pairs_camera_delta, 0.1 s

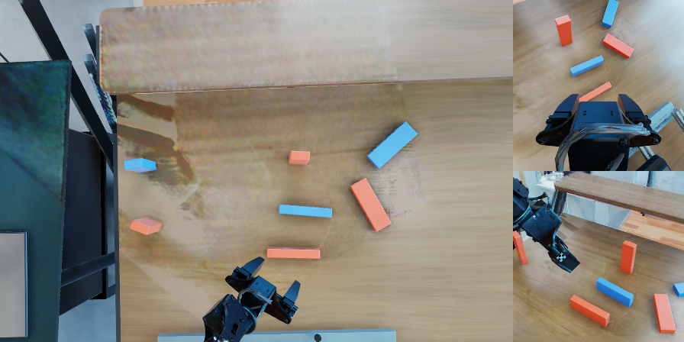R 25 150 673, 44 -32 84, 83 51 -24, 56. Camera 845, -4 -5 -100

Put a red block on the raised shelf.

position x=-9 y=-3 z=+1 rotation rx=-1.4 ry=-0.7 rz=-0.6
